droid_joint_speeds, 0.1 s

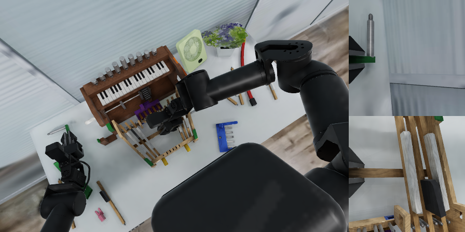R joints -66 -39 101 -105 -44 38 21, 357 -28 40, -1 49 -87, 100 -1 -2, 14. L joints -26 52 -69 -77 62 -18 22, 546 328 46, 93 -7 -36, -9 -99 -5, 12. Camera 163 28 848, 26 -16 -95, -52 -85 0

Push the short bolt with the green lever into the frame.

[0.00, 0.01, 0.00, 0.01, 0.00, 0.00, 0.01, 1.00, -0.20, 0.18, -0.20, -0.18, -0.56, 0.31, 0.18, 1.00]
